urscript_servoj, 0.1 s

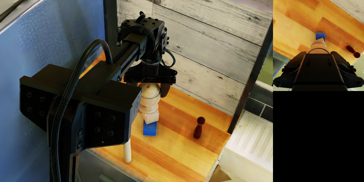R joints 17 22 2 2 62 -17, 358 110 131, 3 2 -100, 55 -84 0, 49. Camera 3 -112 667, 50 35 -79, 58 -82 0
servoj([0.2959, 0.3865, 0.0375, 0.0287, 1.0811, -0.3026])
rq_move(31)

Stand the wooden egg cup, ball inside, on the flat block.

servoj([0.2854, 0.3770, 0.0365, 0.0307, 1.0810, -0.3100])
rq_move(223)
